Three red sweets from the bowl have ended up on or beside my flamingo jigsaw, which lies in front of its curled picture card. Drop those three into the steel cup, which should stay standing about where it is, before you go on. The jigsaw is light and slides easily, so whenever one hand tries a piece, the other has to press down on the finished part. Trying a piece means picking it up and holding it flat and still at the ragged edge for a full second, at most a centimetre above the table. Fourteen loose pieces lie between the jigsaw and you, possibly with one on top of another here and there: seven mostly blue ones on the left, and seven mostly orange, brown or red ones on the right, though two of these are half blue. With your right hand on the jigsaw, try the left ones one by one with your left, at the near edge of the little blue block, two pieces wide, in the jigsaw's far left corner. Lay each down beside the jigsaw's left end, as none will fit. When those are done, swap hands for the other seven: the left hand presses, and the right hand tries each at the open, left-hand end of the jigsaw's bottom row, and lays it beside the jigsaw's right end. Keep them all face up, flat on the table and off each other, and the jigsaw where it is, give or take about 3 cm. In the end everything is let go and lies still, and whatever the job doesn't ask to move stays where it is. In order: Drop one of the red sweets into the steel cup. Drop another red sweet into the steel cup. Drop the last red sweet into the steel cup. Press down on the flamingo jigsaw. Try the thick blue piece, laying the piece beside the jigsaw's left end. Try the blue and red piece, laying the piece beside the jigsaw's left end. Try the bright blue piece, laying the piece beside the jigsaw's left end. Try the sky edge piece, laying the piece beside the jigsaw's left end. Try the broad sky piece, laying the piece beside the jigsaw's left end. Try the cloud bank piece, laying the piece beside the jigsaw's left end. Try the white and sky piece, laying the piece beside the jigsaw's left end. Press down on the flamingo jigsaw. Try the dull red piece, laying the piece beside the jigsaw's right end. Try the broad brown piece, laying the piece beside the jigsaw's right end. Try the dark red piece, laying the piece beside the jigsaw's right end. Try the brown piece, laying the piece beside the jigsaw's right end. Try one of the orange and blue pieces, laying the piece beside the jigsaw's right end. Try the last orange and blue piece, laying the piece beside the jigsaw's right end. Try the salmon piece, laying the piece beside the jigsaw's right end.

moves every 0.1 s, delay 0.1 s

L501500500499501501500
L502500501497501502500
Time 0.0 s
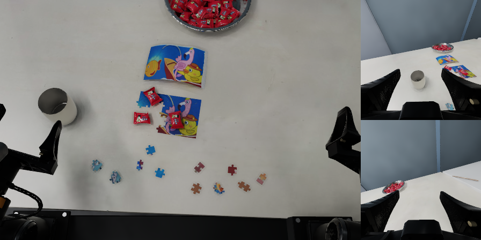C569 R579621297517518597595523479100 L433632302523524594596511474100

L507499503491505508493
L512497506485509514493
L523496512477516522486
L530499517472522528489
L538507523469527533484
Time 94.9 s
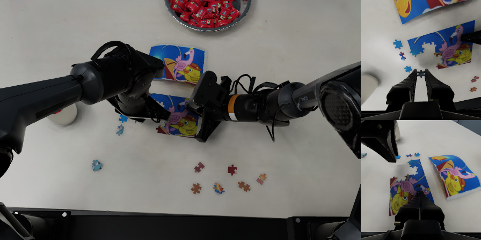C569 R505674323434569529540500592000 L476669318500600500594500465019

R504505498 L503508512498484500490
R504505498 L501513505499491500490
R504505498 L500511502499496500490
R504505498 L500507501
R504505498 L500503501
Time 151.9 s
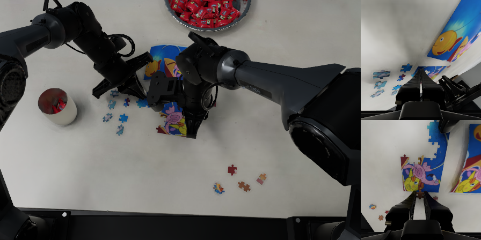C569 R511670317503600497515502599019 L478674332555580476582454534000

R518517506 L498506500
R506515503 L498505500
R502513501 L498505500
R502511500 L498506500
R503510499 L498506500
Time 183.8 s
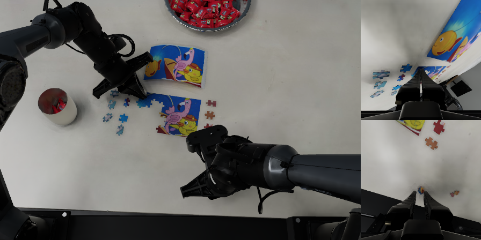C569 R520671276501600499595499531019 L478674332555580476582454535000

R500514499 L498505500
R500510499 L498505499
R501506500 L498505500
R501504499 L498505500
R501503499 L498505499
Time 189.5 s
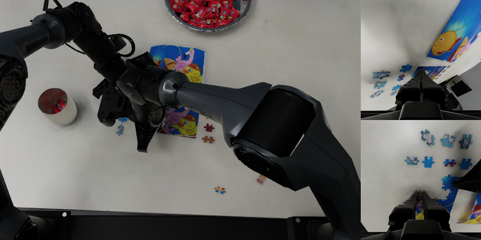C569 R484675311502600499514501599012 L478674332555580476582454535000

L498505499
L498505499
L498505499
L498505499
L498505499
L498505500
L498505499
L498505499
R500498500 L498505500
R500497500 L498505499
R505492502 L498505499
R509487503 L498505499
R526486508 L498505499
R543488512 L498505500
R563493519 L497505500
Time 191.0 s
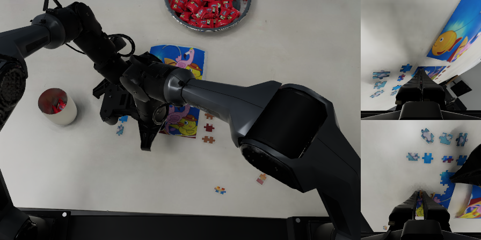C569 R488672311503600499513501599012 L478674332555580476582454535000

R574497524 L498505499
R577498525 L498505499
R576499525 L497505499
R561502520 L497505499
R548505516 L498505499
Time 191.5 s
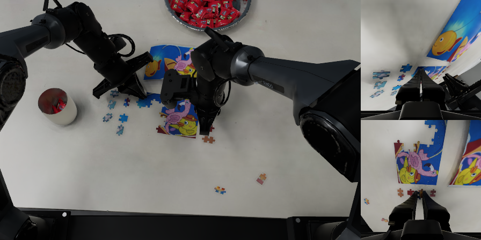C569 R521670319503600497515503599012 L478674332555580476582454535000

R528510510 L498505499
R515514505 L497505499
R506513503 L498505500
R503512501 L498505499
R503509500 L498505499
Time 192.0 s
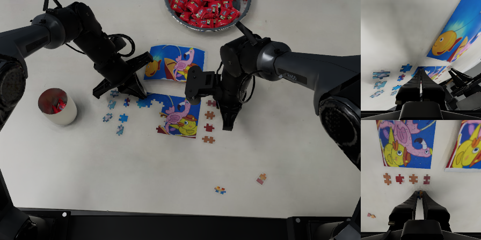C569 R528673322502600499513501599012 L478674332555580476582454535000

R504507500 L498505499
R504506499 L497505499
R504506499 L498505500
R504506499 L498505499
R503504499 L498505499
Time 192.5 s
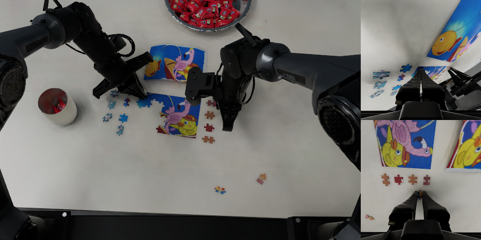C569 R528674322502600499513501599012 L478674332555580476582454535000

R502502500 L498505499
L498505500
L498505500
L497505499
L498505499
L498505500
L498505499
R500500500500500500514 L497505499
R500500500500500500508 L498505499
L498505499
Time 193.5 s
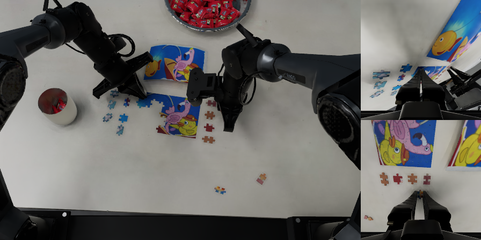C569 R528675322502600498514501599018 L478674332555580476582454535000

L498505499
L497505499
L498505500
L498505499
R500497500 L497505499
R500493500 L498505499
R499483497 L498505499
R499473495500501500500 L498505499
R496472479500503500500 L497505500
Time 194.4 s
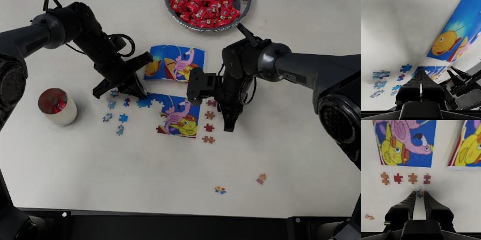C569 R529674321502600498514502599020 L478674332555580476582454535000

R493477463500505500500 L498505500
R489486438500508500509 L498505499
R487493421500510500509 L498505499
R485495416501511501508 L497505499
R484495416502512501500 L498505499
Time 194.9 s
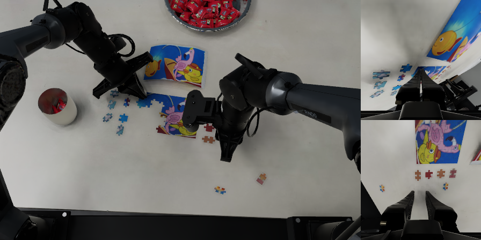C569 R526667300503600496522503597029 L478674332555580476582454535000

R486496432502511501500 L498505499
R488497447502509502500 L497505499
R492500470502506502500 L498505499
R494503485502503502500 L498505499
R496503496 L497505499
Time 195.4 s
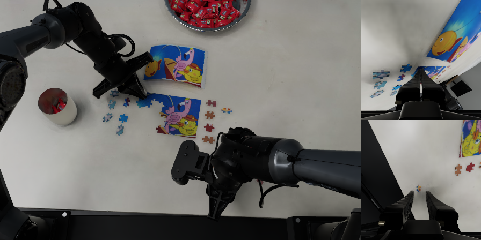C569 R522668275504600497534501594031 L478674332555580476582454535000

R497502499 L498505500
R498501500 L498505499
L498505499
L498505499
L498505500
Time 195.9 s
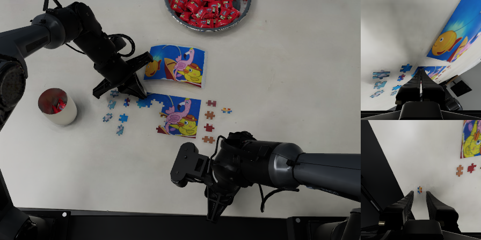C569 R521668275502600498535501594031 L478674332555580476582454535000

L497505499
L498505499
L498505499
L498505499
L497505500
L497505499
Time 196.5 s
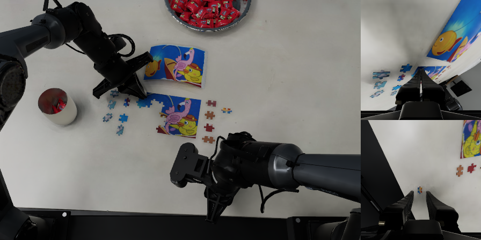C569 R521668275502600499534501594031 L478674332555580476582454535000

L498505499
L498505499
L498505499
R500501499 L497505499
R500502499 L498505499
R501508498 L498505499
R501514498500499500500 L497505499
R500517499 L497505499
R499518500 L498505499
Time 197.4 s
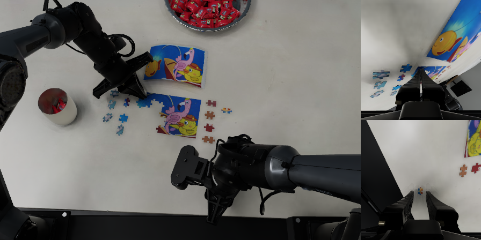C569 R522671274502600499534500594031 L478674332555580476582454535000

R499513500 L498505499
R499508500 L497505499
R499503499 L497505499
L498505500
R499502499 L498505499
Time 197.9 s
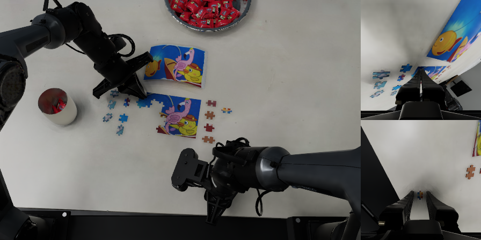C569 R522675274502600499534500594031 L478674332555580476582454535000

R499502499 L498505499
R499502499 L497505499
R499502499 L497505500
R499502499 L498505499
R499502499 L498505499
R499502499500499500469 L498505499
R499502499500499500469 L498505499
R500497500500500500484 L497505499
R500493500500500500490 L497505500
R499482501500500500490 L498505499
